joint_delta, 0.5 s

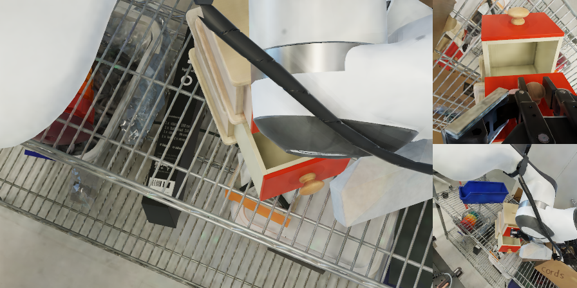R joints 22 54 -58 -95 71 108 -106, 648 -193 169, 15 32 -94, -72 68 11, 25. Camera 328 -244 888, 32 16 -93, 46 -89 0

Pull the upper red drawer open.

R488498497477500500463475
